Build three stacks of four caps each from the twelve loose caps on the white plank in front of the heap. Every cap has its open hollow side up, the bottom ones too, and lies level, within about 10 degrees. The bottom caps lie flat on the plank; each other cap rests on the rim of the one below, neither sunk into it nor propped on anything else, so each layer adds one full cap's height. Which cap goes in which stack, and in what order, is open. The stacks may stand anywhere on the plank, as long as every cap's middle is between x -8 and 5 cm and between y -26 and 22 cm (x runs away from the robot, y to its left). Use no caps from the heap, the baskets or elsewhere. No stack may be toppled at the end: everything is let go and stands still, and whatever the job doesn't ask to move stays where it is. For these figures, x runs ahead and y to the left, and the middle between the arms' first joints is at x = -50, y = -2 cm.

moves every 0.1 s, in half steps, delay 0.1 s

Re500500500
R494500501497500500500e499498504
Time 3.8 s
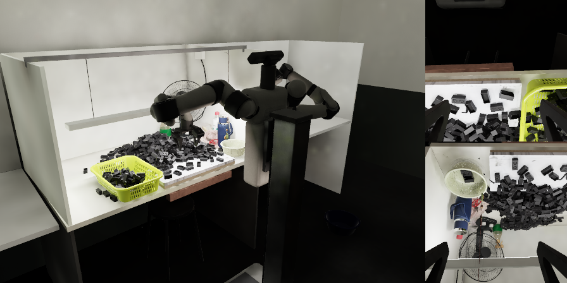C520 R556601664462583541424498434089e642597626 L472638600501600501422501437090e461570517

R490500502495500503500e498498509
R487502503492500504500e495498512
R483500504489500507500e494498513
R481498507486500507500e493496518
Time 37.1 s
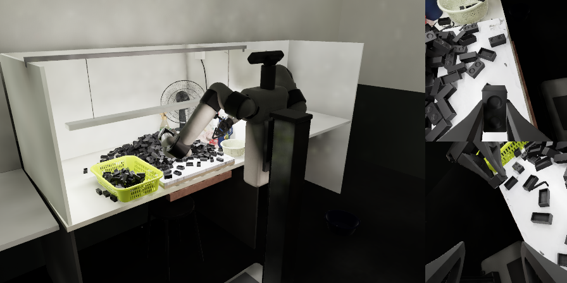C520 R503649670436544437472563572057e599582660 L474658654565556552554515417021e468614542

R485496493470508501500 L506484489512502479500
R481496495467510499500 L506478492516504477500
R484496494472508500500 L502480494514502480500
R482494493472506503500 L511476496515502479500
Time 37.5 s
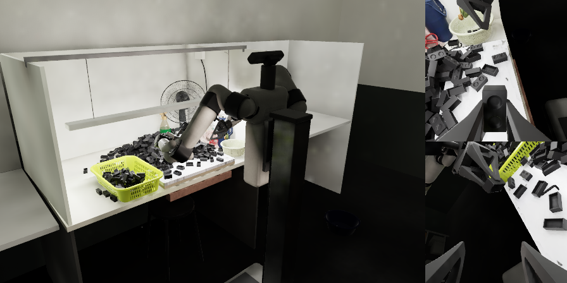C520 R500648670433532433476576560057e596585660 L474654653571541557556517419021e470618540

R482492493467508502500 L513472497519504477500
R485496493470508501500 L508478499517502480500
R485496490469506503500 L514480502515502479500
R484494494466506503500 L517474504518504476500
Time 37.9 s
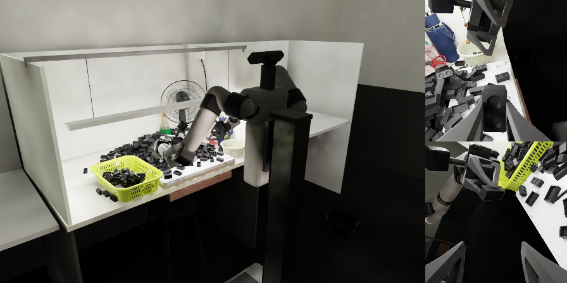C520 R497647668430518431477586546057e592589660 L475648653576523561558519421021e473621541

R484496494470506501500 L515478504517502480500
R484494492473506504500 L516486506515502482500
R485492493473506504500 L518488507515504482500
R488494495473504504500 L519490508513502482500
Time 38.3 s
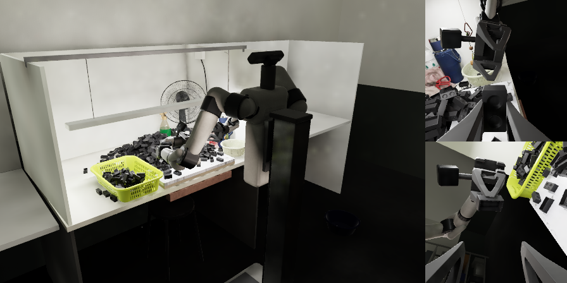C520 R494646667427505432477592531057e588593660 L478644654579506562559521422021e476626543

R491496495477504502500 L519490508512502486500
R489496494482504503500 L515494507506502492500
R490496497481504505500 L512496507
R493496496481504505500 L512496507
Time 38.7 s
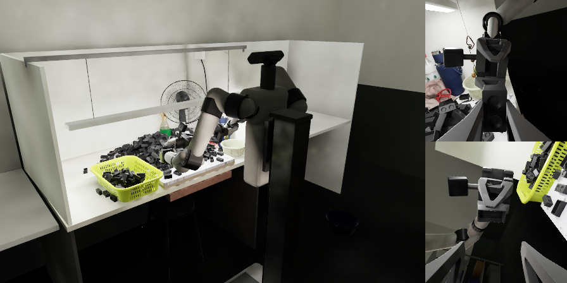C520 R492645666426495433476595520057e586596659 L480643655579496561561521423021e479628546

R494496495482502503500 L514498509
R493496496483502502500 L514498509
R493496499486504501500 L514498509
R496496499487502503500 L513498506
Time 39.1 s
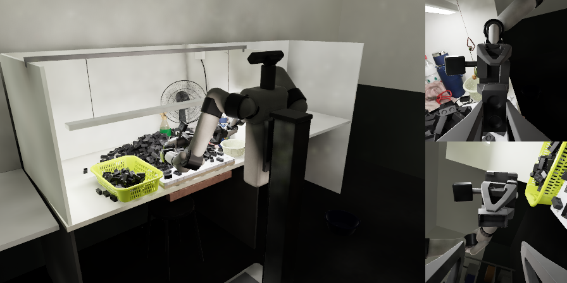C520 R491645665425488435474596512057e584598658 L481643656579496561561522424021e480629546

R496498499492502501500 L512500505
R493498496 L509500505
R492498494 L507500504
R494500495 L509500502
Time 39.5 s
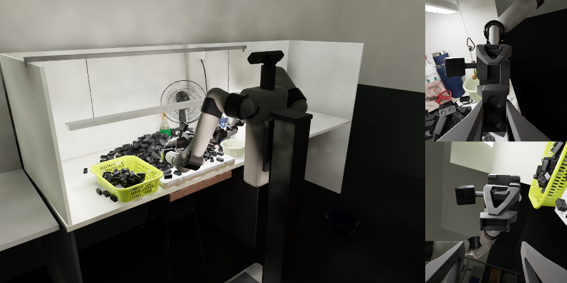C520 R491645665425485436474596509057e583599658 L482643657579496561561522424021e480629547

R492498494 L509500502
R492498494 L509500502
R489498491 L509500502
R489498491 L509500502
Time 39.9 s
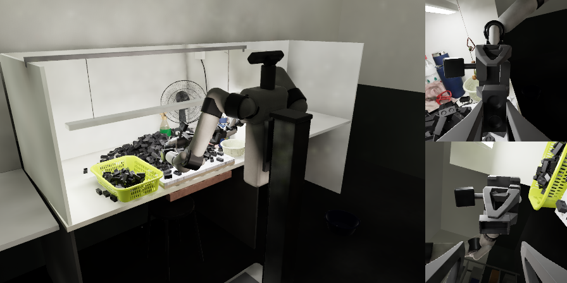C520 R489644665425485436474596509057e583599658 L482643657579495562561522424021e480629547

R492500494 L509500502
R494498495 L509500502
R495498496 L504498501
R497500497
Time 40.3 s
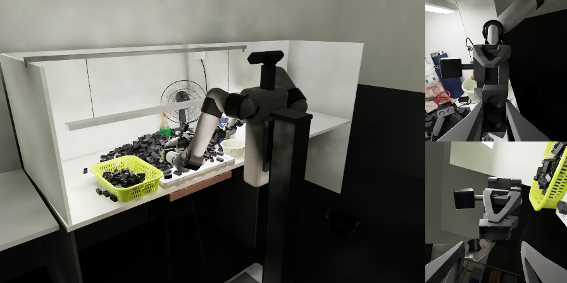C520 R489644664424485436474596509057e583599658 L482643657579496561561521423021e480629547

hold
R497500497
hold
hold
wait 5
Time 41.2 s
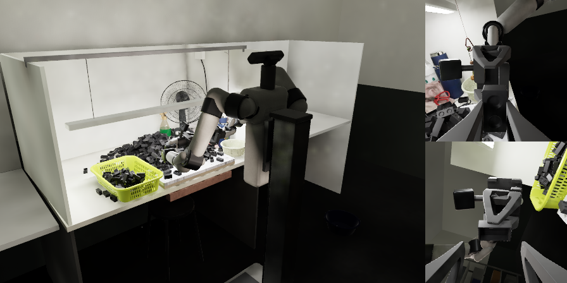C520 R488644664425485436474596508057e583600658 L483643657579496561560521423021e480629547

hold
R492502485
R483502473
R483500470
R493502484
R491498490
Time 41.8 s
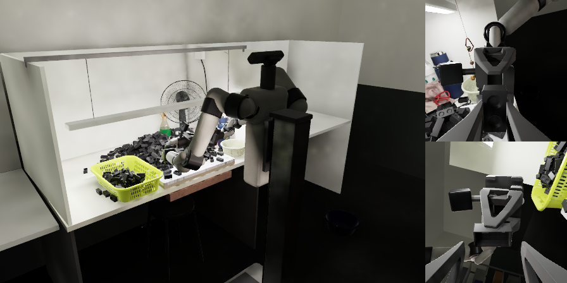C520 R486644659424485436475597506057e583601657 L483643657579496561560521423021e480629547

R488496490
R488496490
R489498491
R489498491
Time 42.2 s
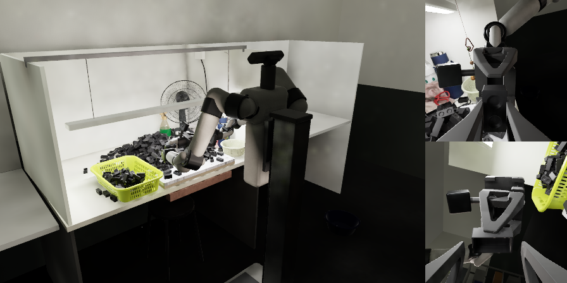C520 R484644658424485436475597506057e583601657 L483643657579496561560521423021e480629547

R489498488
R489498488
R491498492
R495498496
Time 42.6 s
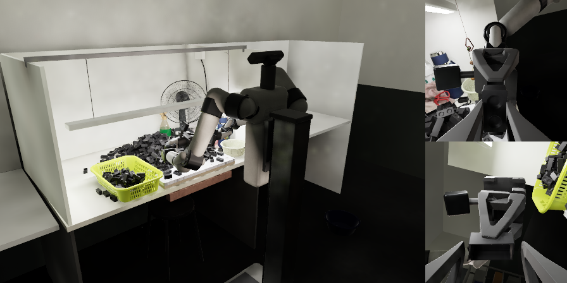C520 R482644656424485436475597506057e582601657 L483643657579496561560521423021e480629547

hold
hold
hold
hold
hold
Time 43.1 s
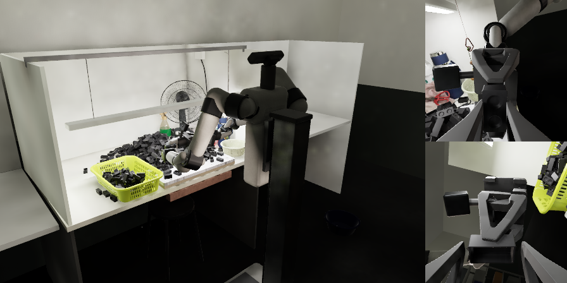C520 R481643656425485436475597506057e582602657 L483643657579496561560521423021e480629547

R498498499500500500495
R496498499500500500495
R497498500500500500490
R499498502500500500490
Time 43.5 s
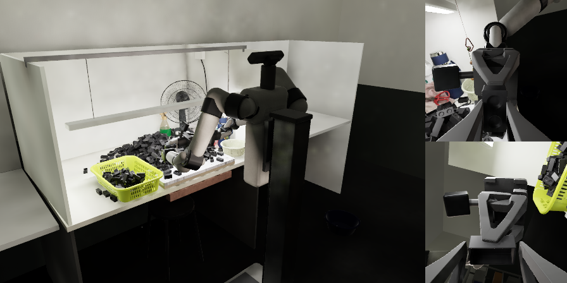C520 R481643655424484436475597507050e582602657 L483643657579496561560521423021e480629547

R499498502500500500490
R500498500500500500490
R499498502500500500490
R500500500500500500495
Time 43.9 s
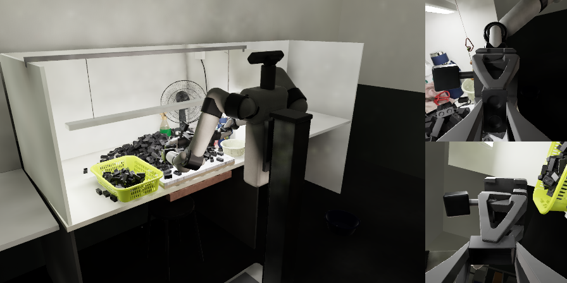C520 R481643655424484436475597507042e582602657 L483643657579496561560521423021e480629547

R509500508500500500495 L500500500500500500517
R517502517500500500495 L500500500500500500517
R523504522500500500505 L500500500500500500511
R517504514
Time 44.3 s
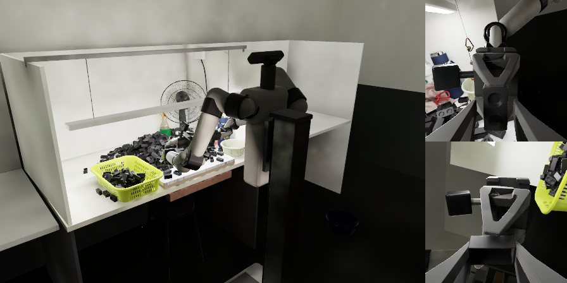C520 R482643655425483436473596506041e582601657 L483643657579496561560521423037e480629547

R518504510511498493500 L491502492
R520500504519494490500 L480502486
R523498504524492486500 L474502481
R514498502515494492500 L479502485
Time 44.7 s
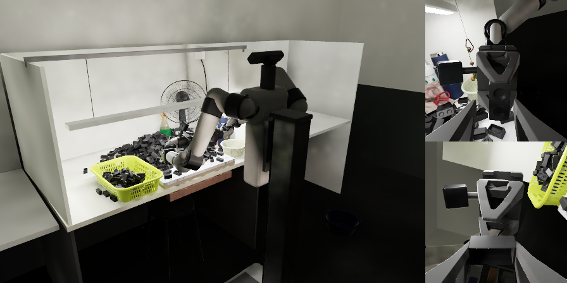C520 R485644657425491434478597512041e585599658 L482642656579495561560521423037e480629546

R513502500514496493500 L478508482495500509500
R515510497516494490500 L477508478490502515500
R518512500517494488500 L471508476489502519500
R516504506519494490500 L471502481491500521500
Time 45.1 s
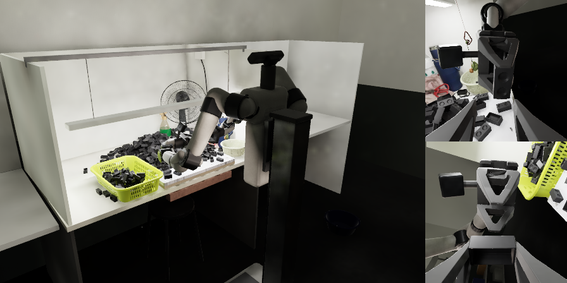C520 R487644656427502431483596521041e587595659 L478644653580502561559521422037e477627543

R513508503519494490500 L473504480489500519500e473468480
R510516501519494490500 L471508479489500519500e471466479
R510518501520494488500 L471508479488500521500
R509516502517494488500 L480508481489502519500
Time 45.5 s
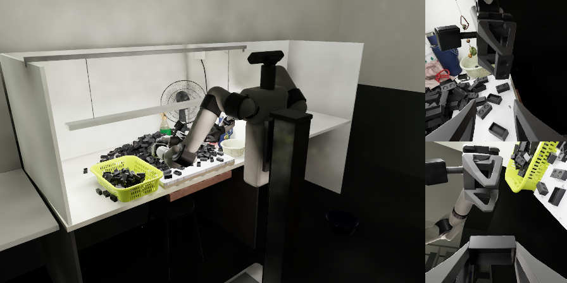C520 R489647656430515430488594532041e588592660 L473645649578516560556523420037e472621540

R503514505517494488500 L478508479489502517500
R502516504517494488500 L477510478487500518500
R503518503517494488500 L477512478488500521500
R502516501517494488500 L475510480489502519500
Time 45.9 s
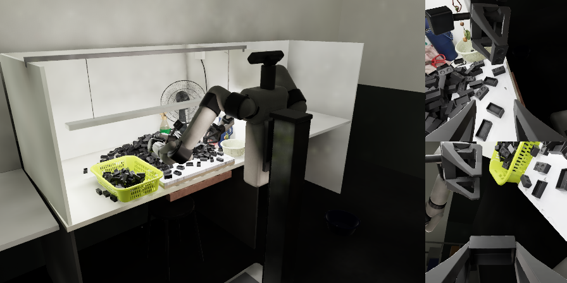C520 R490650658434529431494590543041e587589660 L469646645576530558553523418037e469616536

R499514502517492488500 L477510478489502517500
R497514500519492490500 L478510476487502518500
R496514502519492490500 L478510476488502521500
R500516503517494488500 L478508479489500519500
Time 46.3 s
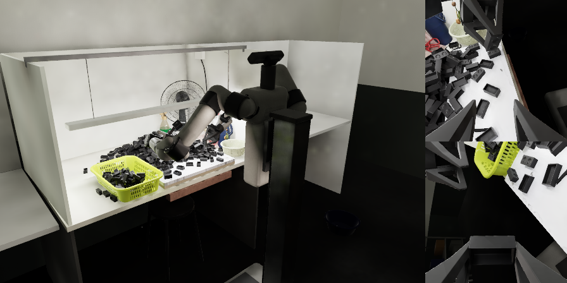C520 R490653658439541432498585553042e585587660 L465648641572544554549523416037e466612533

R497514503517494488500 L478510479489500517500
R499516504517494488500 L478512476487500518500
R499516504517492488500 L475512477488500521500
R499514504517494488500 L478508479489502519500
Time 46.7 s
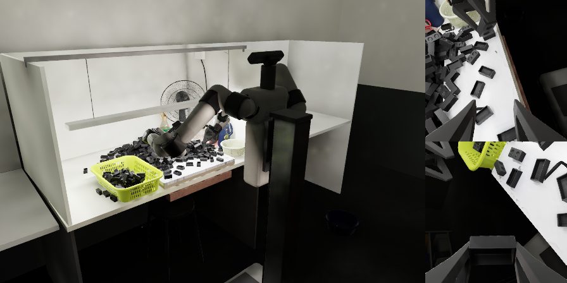C520 R489656657445553435501578562042e582586660 L461650637566556550546522414037e464607531

R496514507517494488500 L478508479489502517500
R498516509517494488500 L477510478487502518500
R496516507520494488500 L476510475488502521500
R499514507517494488500 L478508476489500519500
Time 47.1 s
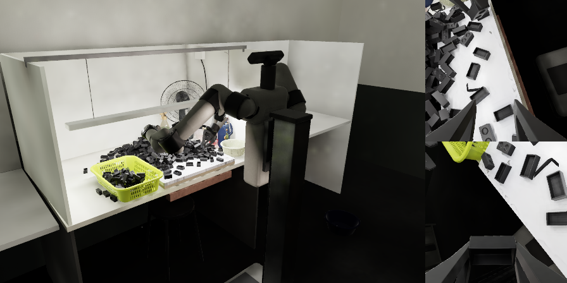C520 R487659658451563440504570571042e578585660 L457652633558568545543521412037e463603529

R499514507517494488500 L477508478489500517500
R499516510517496488500 L475510477487500518500
R498516509517494488500 L478510476487502518500
R499516510517494488500 L479508478490502518500
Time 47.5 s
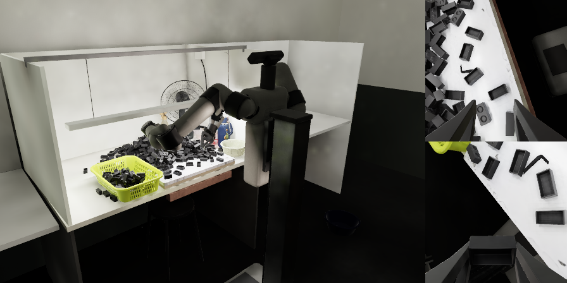C520 R487662658458573446506562578042e575584660 L453654629549578539540520411037e462599527

R495518512526492485500 L486506486494500511500
R493524515532490480500 L492502494
R488524514532490480500 L496502499
R487522513534490481500
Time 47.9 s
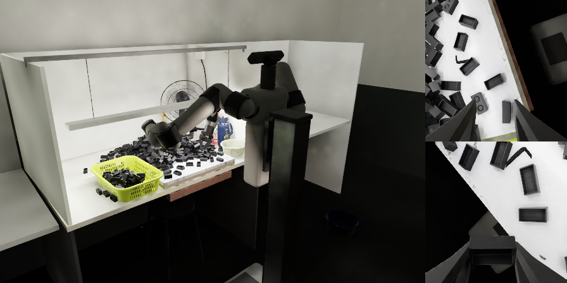C520 R485666660469585458507546589042e568583658 L451654627545582536539519410037e461597526

R491524514532490480500
R491522514531490482500 L497502497
R494512511522492487500 L497500497
R497510510519494487500
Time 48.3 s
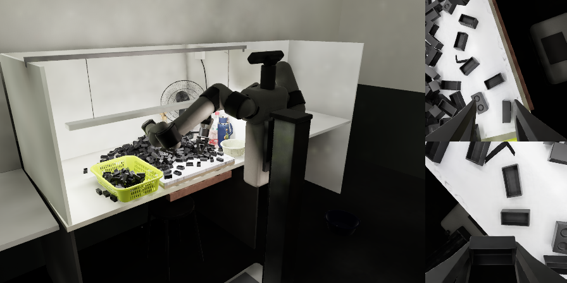C520 R483671661483595475505526596042e559584655 L451654627545582536539519410037e461596526

R499512517522494487500
R497514516524494486500
R494512511520494488500
R495512509517494488500
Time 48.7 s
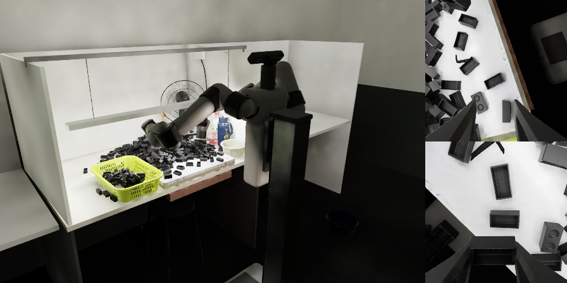C520 R482674663491599488503512599042e552584652 L451654627545582536539519410037e461596526

R501512511517494488500
R500510513516496490500
R501506508512498492500
R502506507507498495500
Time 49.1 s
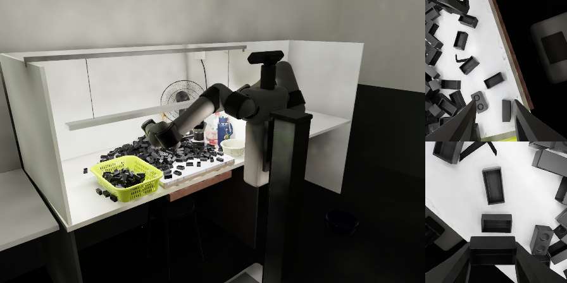C520 R481676665497600498500502600042e547584648 L450654627545582536539519410037e461596526

R506510505
R508512506
R506512505
R505512504
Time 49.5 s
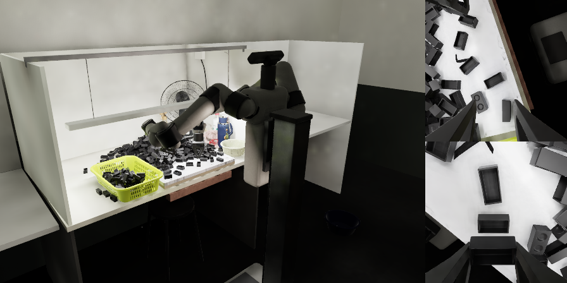C520 R481677665499600501500499600042e546585647 L450654627545582536539519410037e461596526

R504512501
R503512500e492496494
R503512503e491496492
R499508502
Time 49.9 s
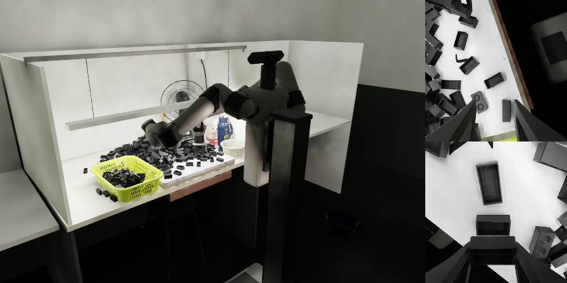C520 R483680665500600501499499600042e545585646 L450654627545582536539519410037e461596526

R495504503
R497506503
R500504503
hold
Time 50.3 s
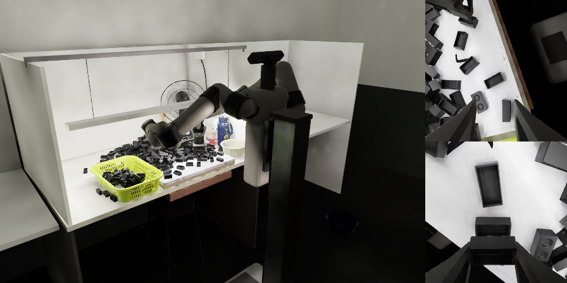C520 R482681665500600501499499600042e544586646 L450654627545582536539519410037e461596526

hold
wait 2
R499506502
R499510502
R498512499
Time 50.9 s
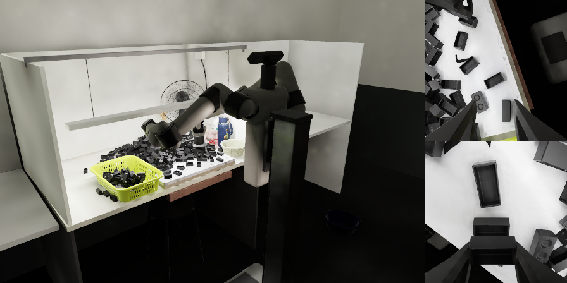C520 R482682666500600501499499600042e544586645 L450654627545582536539519410037e461596526

R497512497
R497512497
R497510497500502500500
R498504499
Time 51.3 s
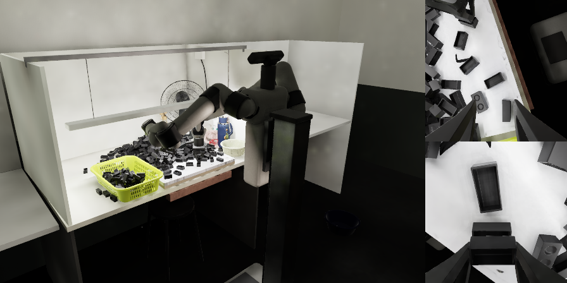C520 R482684666500600501500499600042e543587644 L450654627545582536539519410037e461596526

hold
hold
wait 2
R499502504
R499504504
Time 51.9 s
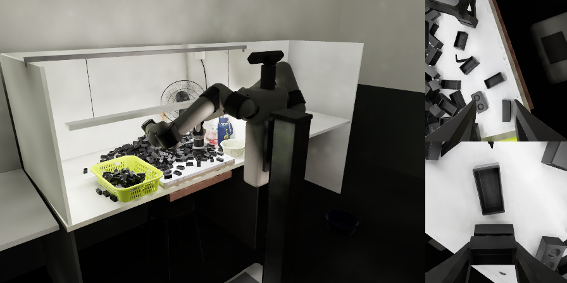C520 R482685665500600501500499600042e543588644 L450654627545582536539519410037e461596526

R497504500
R498504496
R498502496
hold
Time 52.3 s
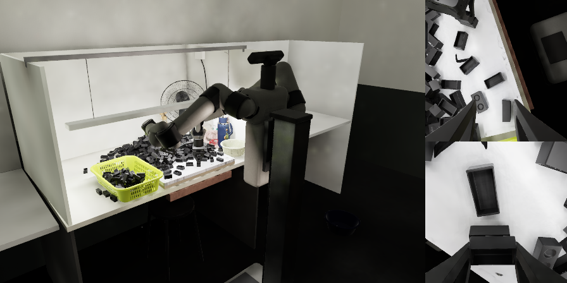C520 R482685666500600502500498600042e542588643 L450654627545582536539519410037e461596526

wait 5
R500500500499500502528 L492500509495502506500
R500500500500500500528 L485500518491506514500
R501500498500500500517 L485496527491508514500
L485500521491506511500
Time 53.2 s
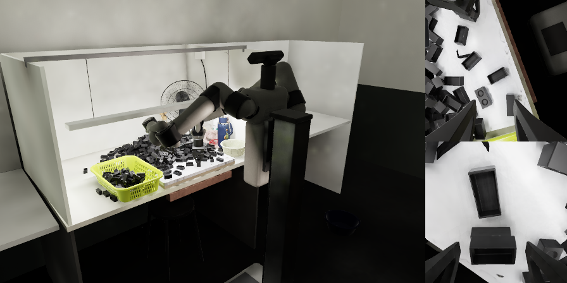C520 R481685666500600501500499600067e542588643 L449654629539586532535519408037e461596528

R505498504 L492502509493502505500
R506494502
R504482501 L500504497
R506474502 L501504498
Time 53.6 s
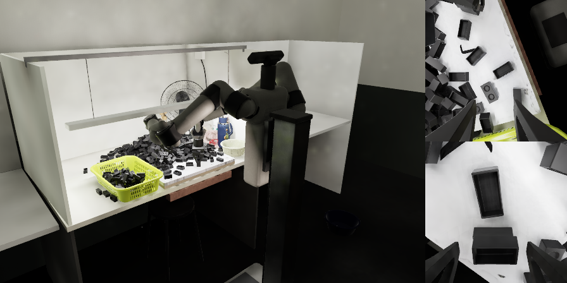C520 R481685665499600500500500600068e543587644 L447654632536588530533518407037e460597532

R502466510 L500504497
R505466509 L500502497
R508472506 L500502497
R514476509502500501500 L505506507494502501500
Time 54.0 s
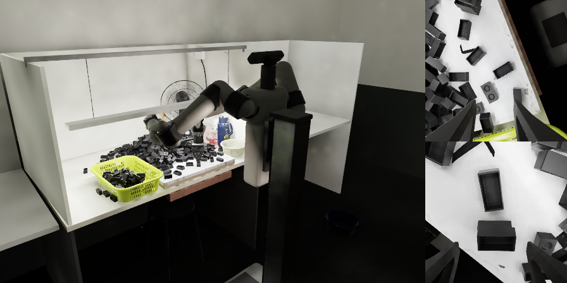C520 R481679665498600499500501600068e545585646 L447654632536588530533518407037e460597532

R519478511502500504500 L510510516495502503500
R526478519502500504500 L515512526495504503500
R527480520502498504500 L515512526493504505500e498500530
R526478516503498505500 L512510526493502505500e498496530
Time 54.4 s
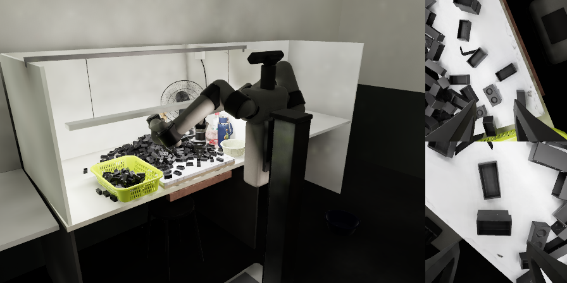C520 R483675666495600498499502600068e551583650 L449656635534591526531516406037e460598535

R520478514502498507500 L508504528495502506500
R521480515502498507500 L507506526496502507500
R520480514502498507500 L512510523495502506500
R524486515502498504500 L515512520493502505500
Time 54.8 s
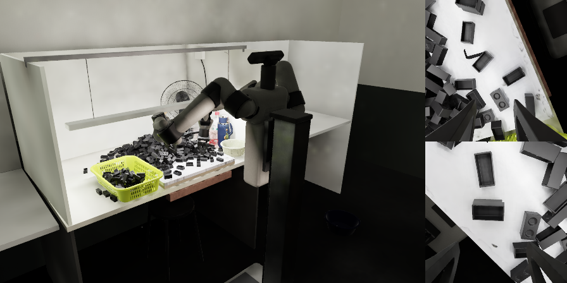C520 R487671668489599498497501600068e558580654 L451657640529593523528515405037e460598541

R527488515502498504500 L513512522493504505500
R530490514501500506500 L515512523493504505500
R530490514501500508500 L513514522493502505500e502494533
R531492516502498507500 L515512520493502505500e502492533
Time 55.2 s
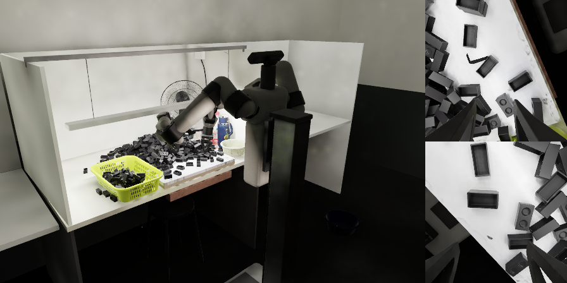C520 R491669670484599498496501600068e565578657 L454660645525595519525512404037e461600546

R533492517501498506500 L509508526495502506500
R530490514501498506500 L510508529495502506500
R528490513501498506500 L516512524493502505500
R528492513501498506500 L517514517493504505500
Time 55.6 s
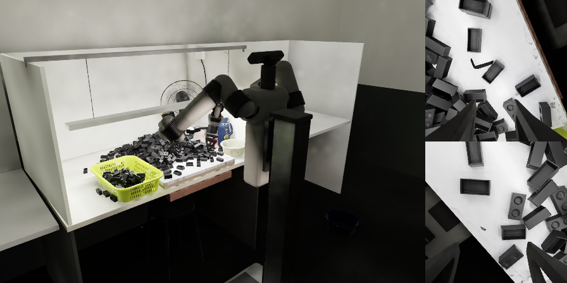C520 R495667673479598498495501600068e573575659 L456662649520597515523511403037e462599552

R530494514501498506500 L516514518493504505500
R533494514501498506500 L516516518493502505500e506492534
R533494514501498506500 L517516520493502505500e506490534
R530494514502498507500 L514512524495502506500
